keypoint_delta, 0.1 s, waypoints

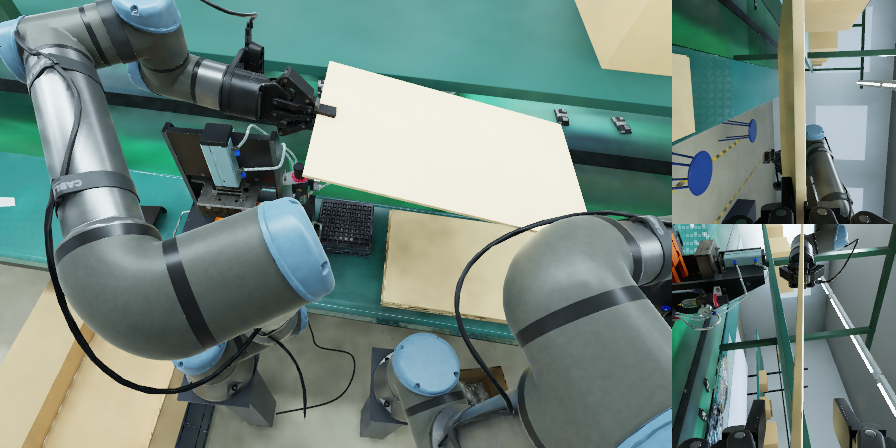R 411 514 331, -77 -7 63, 11 -99 2, 48. L -2 435 519, 98 16 -13, 16 -99 -2, 7. Camera 930, 2 83 56, 100 -3 0

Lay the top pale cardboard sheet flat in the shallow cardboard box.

R529502475503525496495516505 L500499500499507500501494499
